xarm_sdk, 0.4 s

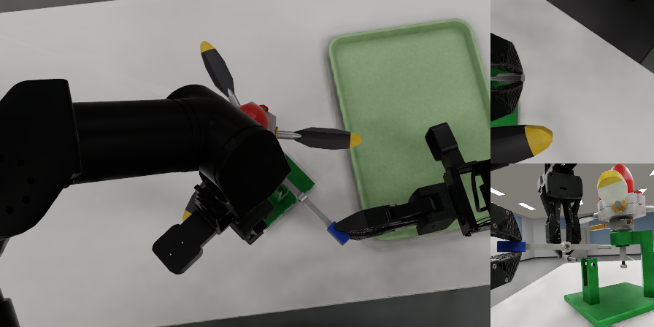R 321 -107 112, -12 99 -3, -6 -4 -100, 14. L 348 43 92, -1 0 -100, 80 60 -1, 13. Camera 151 55 1082, 28 -3 -96, -10 -99 0
right.set_servo_cartesian([321.4, -107.5, 112.2, -91.6, 3.8, 6.7])
right.set_gripper_position(125)
left.set_servo_cartesian([348.0, 43.4, 91.9, -179.5, -0.5, 127.2])
left.set_gripper_position(115)

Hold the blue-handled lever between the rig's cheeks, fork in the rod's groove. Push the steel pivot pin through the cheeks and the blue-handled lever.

right.set_servo_cartesian([321.2, -107.5, 112.0, -91.7, 3.8, 6.7])
right.set_gripper_position(0)
left.set_servo_cartesian([355.1, 39.5, 86.2, -179.7, -0.7, 126.2])
left.set_gripper_position(1)
